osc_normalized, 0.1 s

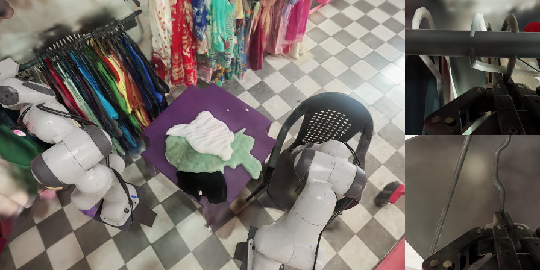R 473 -554 -76, -8 -1 -100, 26 97 -3, 6. L 290 914 440, 47 66 -58, 82 -57 1, 7. Camera -97 -93 1292, 41 14 -90, 32 -95 0

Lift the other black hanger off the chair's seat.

[0.000, 0.000, 0.000, 0.000, 0.000, 0.000, 0.99, 0.000, 0.000, 0.000, 0.000, 0.000, 0.000, 0.51]
